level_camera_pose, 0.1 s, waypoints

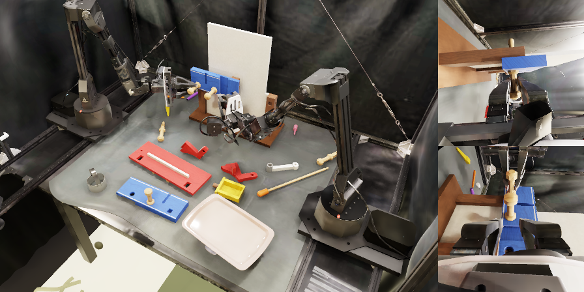R 4 695 997, -51 2 86, -4 -100 0, 23. L -90 698 1075, 100 1 8, 1 -100 -2, 12. Camera 855, 0 68 74, 100 0 0
R501674499449502586496400500023 L478674519600501508501400498012

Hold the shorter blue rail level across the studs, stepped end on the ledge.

R502674499449504586496400502025 L478674520599500510501400498025
